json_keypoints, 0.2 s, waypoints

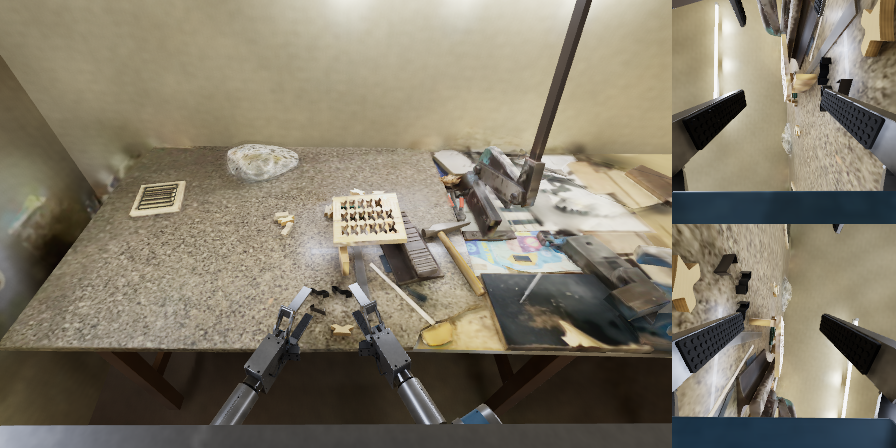R 474 -46 124, 91 40 -15, 11 10 99, 92. L 466 62 124, 89 -44 -10, -10 2 -99, 92. Base. Camera 50 -4 806, 71 0 -71, 0 -100 0
{"right": {"points": [365.5, -93.6, 141.8, 467.7, -51.4, 68.9, 480.7, -40.3, 179.9]}, "left": {"points": [359.0, 114.2, 136.0, 460.4, 62.7, 68.0, 471.8, 60.3, 179.9]}, "base": [0.0, 0.0, 0.000]}

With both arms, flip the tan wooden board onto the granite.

{"right": {"points": [365.5, -93.6, 141.8, 467.8, -51.3, 69.0, 480.6, -40.3, 180.1]}, "left": {"points": [359.1, 114.3, 136.1, 460.6, 62.8, 68.2, 471.8, 60.3, 180.1]}, "base": [9.0, -4.8, -0.006]}
